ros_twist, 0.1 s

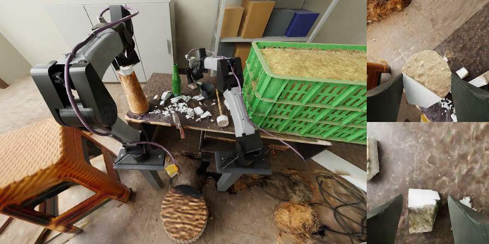R 601 -4 38, 55 47 -69, 65 -76 0, 62. L 330 324 286, 65 56 -52, 66 -75 1, 62. Camera -247 13 562, 65 4 -76, 4 -100 -2

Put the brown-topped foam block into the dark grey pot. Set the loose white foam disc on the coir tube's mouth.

right_twist: {linear: {x: -0.002, y: 0.004, z: 0.002}, angular: {x: -0.01, y: 0.03, z: -0.02}}
right_gripper: {position: 0.062}
left_twist: {linear: {x: 0.000, y: 0.000, z: 0.000}, angular: {x: 0.00, y: 0.00, z: 0.00}}
left_gripper: {position: 0.053}
